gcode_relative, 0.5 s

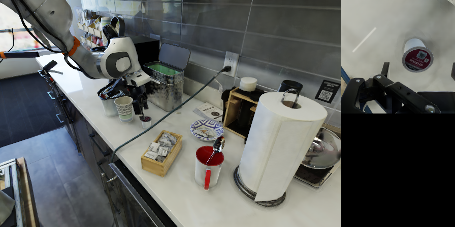R 603 54 72, 16 -13 -98, 67 74 0, 88. Camera 250 -591 534, 52 67 -53, 79 -61 1

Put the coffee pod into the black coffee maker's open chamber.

G91 G1 X0.2 Y0.0 Z-17.0
